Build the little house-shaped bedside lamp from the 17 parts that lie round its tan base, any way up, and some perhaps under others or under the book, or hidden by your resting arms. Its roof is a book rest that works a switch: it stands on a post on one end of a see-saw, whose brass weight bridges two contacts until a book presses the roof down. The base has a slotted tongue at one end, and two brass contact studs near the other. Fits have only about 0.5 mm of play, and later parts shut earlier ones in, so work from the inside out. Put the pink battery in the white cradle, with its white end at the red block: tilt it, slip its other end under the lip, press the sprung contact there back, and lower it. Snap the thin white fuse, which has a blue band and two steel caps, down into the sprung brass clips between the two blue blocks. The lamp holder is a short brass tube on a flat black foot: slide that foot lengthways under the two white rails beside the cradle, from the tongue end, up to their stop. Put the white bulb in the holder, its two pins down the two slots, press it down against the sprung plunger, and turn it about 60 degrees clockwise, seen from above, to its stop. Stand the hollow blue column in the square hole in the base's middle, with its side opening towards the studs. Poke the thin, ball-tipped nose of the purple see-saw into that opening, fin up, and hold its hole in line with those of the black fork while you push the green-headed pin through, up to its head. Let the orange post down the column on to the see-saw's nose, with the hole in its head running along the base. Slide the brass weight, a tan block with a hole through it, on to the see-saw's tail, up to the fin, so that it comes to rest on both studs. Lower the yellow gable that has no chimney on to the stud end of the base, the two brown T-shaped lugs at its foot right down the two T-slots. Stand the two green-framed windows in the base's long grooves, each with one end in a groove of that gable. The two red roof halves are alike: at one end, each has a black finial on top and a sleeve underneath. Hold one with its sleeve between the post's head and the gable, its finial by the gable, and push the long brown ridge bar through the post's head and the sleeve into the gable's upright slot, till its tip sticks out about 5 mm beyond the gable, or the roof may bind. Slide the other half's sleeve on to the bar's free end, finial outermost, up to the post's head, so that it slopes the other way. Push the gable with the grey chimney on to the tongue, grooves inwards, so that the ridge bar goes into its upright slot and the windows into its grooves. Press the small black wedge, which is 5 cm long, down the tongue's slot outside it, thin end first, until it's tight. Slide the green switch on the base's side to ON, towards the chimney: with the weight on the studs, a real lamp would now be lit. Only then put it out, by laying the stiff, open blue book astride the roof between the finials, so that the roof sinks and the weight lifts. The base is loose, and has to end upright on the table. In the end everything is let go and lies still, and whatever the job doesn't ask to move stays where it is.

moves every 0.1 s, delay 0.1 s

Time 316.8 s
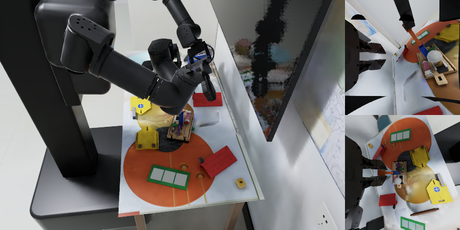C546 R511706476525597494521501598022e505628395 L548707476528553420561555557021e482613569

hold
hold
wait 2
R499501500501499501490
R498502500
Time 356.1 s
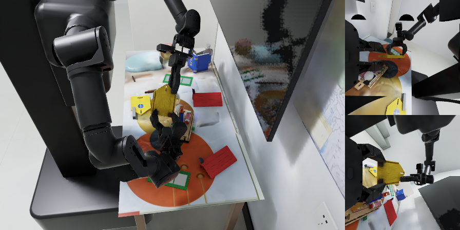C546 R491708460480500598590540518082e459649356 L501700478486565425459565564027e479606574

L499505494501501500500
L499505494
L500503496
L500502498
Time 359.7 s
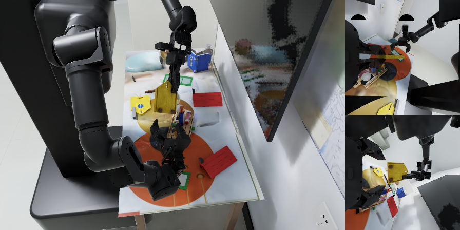C546 R493705441484500599588545515096e457642349 L501694474496568427442558557010e474603579

R489495486499505510500 L497495496502489505491
R487495494499508515500 L498496495503485507491
R483498500498508518500 L496496493504484507491
R482500504498508518500 L496497493504484507491
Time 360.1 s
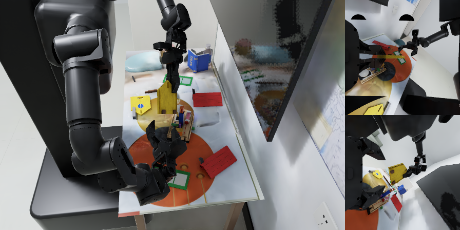C546 R489704437494501600579561505096e453635342 L502693472505571430426550546010e470601582

R483500508499509517500e486490491 L496497492503484507491
R483501509499509517500e486492493 L498498493503484507491
R485502511499509517500 L498498492503485507491
R485503512499508517500 L498499492503485507491
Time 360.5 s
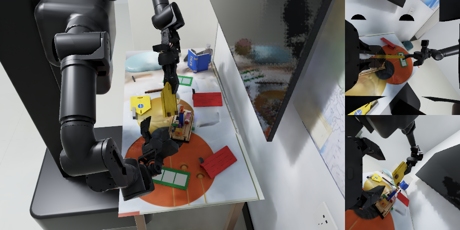C546 R484704441507503600563578493096e449631339 L502693470514576436412539527010e470601582

R485503514499508518500 L496501491503485507491
R485504514499508518500 L496501491504484506491
R485505516499508517500 L497502491504484506491
R485506517499509517500 L497501490503485507491
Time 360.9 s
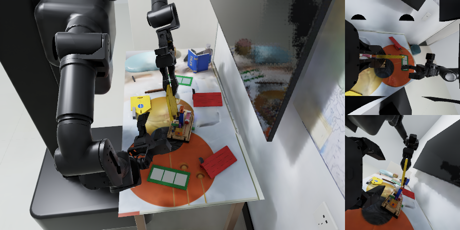C546 R480706446517508598543589486096e447630338 L501694468520580444405529507010e474602579

R486506518499509517500 L498502491503485507491
R485507519499509518500 L500502491503485506491
R486507520499509518500 L501504492503484506491
R486507521500508517500 L501504492503484506491
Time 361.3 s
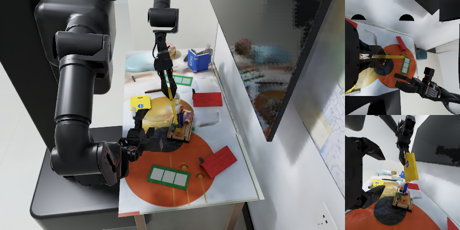C546 R476710453527516595518596478096e444631338 L500695466524585454403519485010e481605573

R488508522500508517500 L501505491503484507491
R489510522499509517500 L501506491503484507491
R489510523499509517500e483516510 L501507492503484507491
R490511523499509517500e482517512 L501506492503483507491
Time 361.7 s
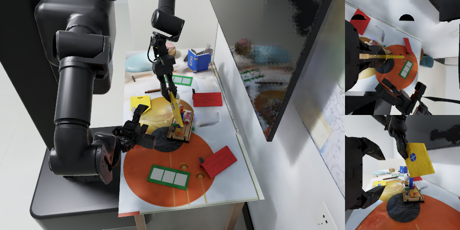C546 R472714461534526590491597475096e440636341 L500698464525590465408510462010e486609565

R492513524500509517500 L501507492503483507491
R494515525500509517500 L501508491503484507491
R497517526499510517500 L500509492503483507491
R498519526499510516500 L500509491503483507491
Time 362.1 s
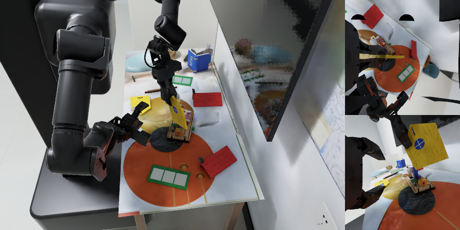C546 R469722472538539584461589476096e434645349 L500701461522595477422503437010e490613558

R501522526499508515500 L499509492503485506491
R504527524499507514500 L500509493503486506491
R508521519500506509500 L499507494502489505491
R511523515500505506500e494517523 L500507494501490504491
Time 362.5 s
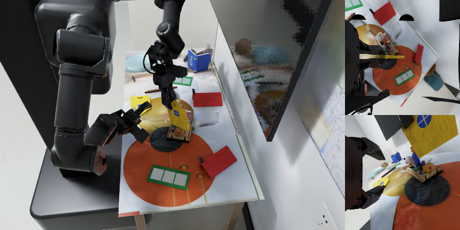C546 R469731482538547580443580480096e431654358 L500704459518597486436500423010e492617552

R515528514499504505500e497517524 L500508494501490504491
R517530514499503505500 L500508494502489505491
R511517508 L499511493503486506491
R506505502 L499514491503484507491
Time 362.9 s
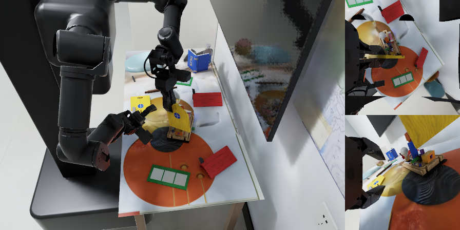C546 R474740486538550578438576482096e431659365 L500707458513599491448499414010e493620549

L498517491503483507491
L499519492503483507491
L498512494501490504491
L500511496500495502491
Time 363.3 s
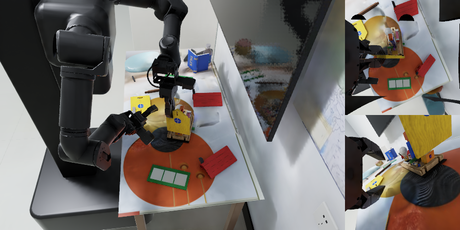C546 R475741486538550578438576482096e431660366 L499715456505600498470500405010e493626543

L500512496500495502491e503500492
L499513496501495502491e503499491
L500510498501497501491
L501508498500498501491
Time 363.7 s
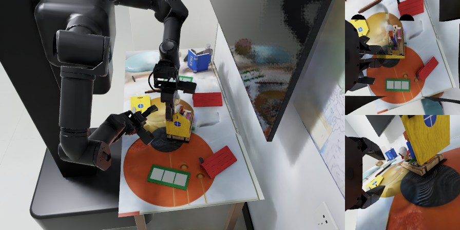C546 R475741486538550578437576482096e431660366 L499718455503600499476500403010e493627541

L499508498500498501491
L498508498500498501491
L498508498500497501491
L499508497500497501491
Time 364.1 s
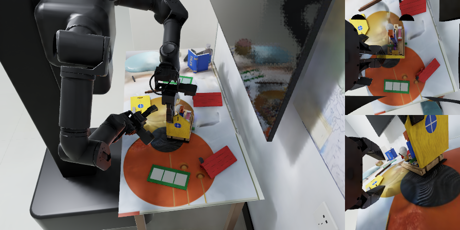C546 R475741486538550578437576482096e431660366 L499721455501600500479500402010e493628540

L499505497e502498494
L499502498e503496496
hold
hold
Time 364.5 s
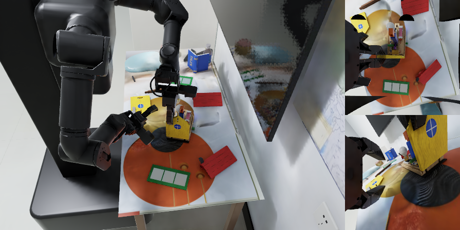C546 R475741486538550578437576482096e431660366 L499723454500600500481500402010e493628538

L500500498
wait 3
L501500500
L501501502
L502501503
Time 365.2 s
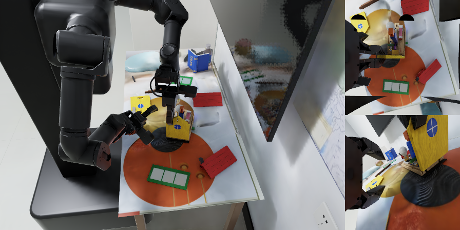C546 R475741486538550578437576482096e431660366 L499723454500600500481500402010e493628538

L502501505500501500491
L502502503
L501503502
L500503501
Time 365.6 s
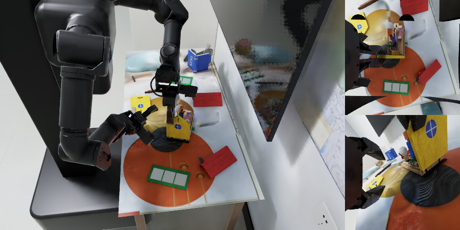C546 R475741486538550578437576482096e431660366 L500724455501600500480500402010e493628539

L500502501
L499502501
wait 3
L499502501
L499502501
L499502502
